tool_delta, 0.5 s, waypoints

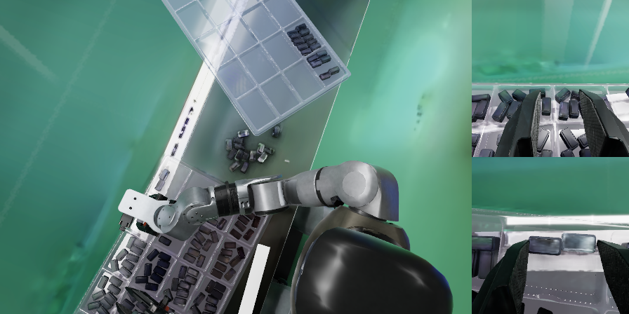R -207 838 57, -58 80 17, 36 7 93, 53. L -218 760 -115, -81 30 49, 51 -4 86, 29. Camera 881, 0 98 22, 100 0 0

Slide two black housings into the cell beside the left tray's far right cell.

R495501512500501500494 L500500500500500500499
